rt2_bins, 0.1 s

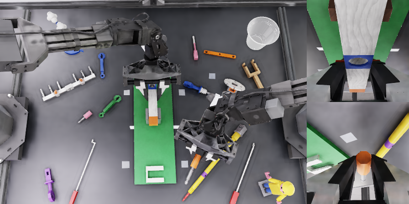R -92 -115 60, -39 19 -90, -45 -89 1, 16. L 76 3 70, -49 0 -87, 3 -100 -1, 24. Camera -156 -7 800, 29 1 -96, -1 -100 -1

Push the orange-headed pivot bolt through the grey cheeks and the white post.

0 128 128 128 128 128 128 255 126 128 127 128 128 128 255
